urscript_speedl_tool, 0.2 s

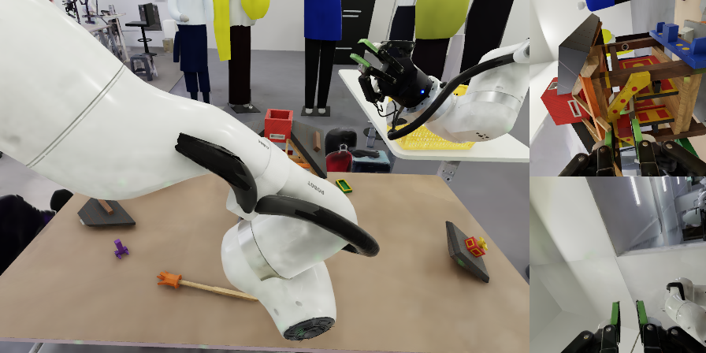R 190 121 597, -85 -51 -10, -48 84 -25, 23. L 32 375 533, -9 2 100, -1 100 -2, 24. Camera 577, 1 57 82, 100 -2 0

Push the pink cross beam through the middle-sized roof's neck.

speedl(in_tool([0.000, 0.000, 0.000, 0.00, 0.00, 0.00]), a=5) # right
rq_move(189) # right
speedl(in_tool([0.003, -0.002, -0.053, 0.00, 0.00, 0.00]), a=5) # left
rq_move(185) # left
